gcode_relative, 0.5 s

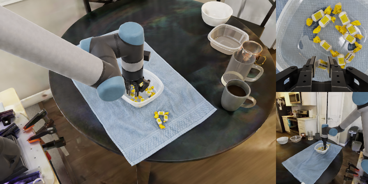R 523 -32 51, 0 0 -100, 63 -78 0, 21. Camera 219 -508 768, 35 51 -79, 82 -57 0

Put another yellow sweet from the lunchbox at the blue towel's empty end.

G91 G1 X2.7 Y23.6 Z44.1 A-0.2 B-0.1 C3.8 S0.0
